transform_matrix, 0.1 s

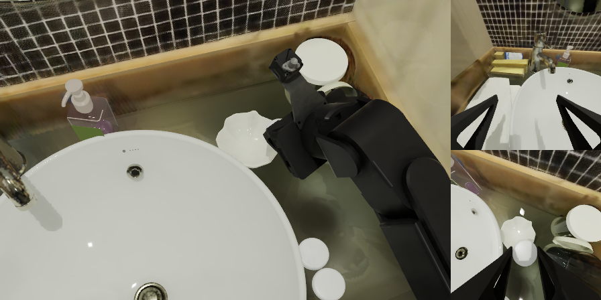R 556 -191 104, 60 17 -78, 30 -96 2, 42. L 442 241 160, 93 2 -36, 2 -100 0, 99. Camera 315 -12 622, 42 -16 -89, -36 -93 0
right matrix: 0.739 0.296 0.605 0.556 0.242 -0.955 0.170 -0.191 0.628 0.021 -0.778 0.104; gripper: 0.042
left matrix: 0.358 0.018 0.934 0.442 0.004 -1.000 0.018 0.241 0.934 -0.002 -0.358 0.160; gripper: 0.099

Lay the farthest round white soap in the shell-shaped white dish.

right matrix: 0.762 0.339 0.552 0.575 0.276 -0.941 0.196 -0.179 0.585 0.003 -0.811 0.094; gripper: 0.032
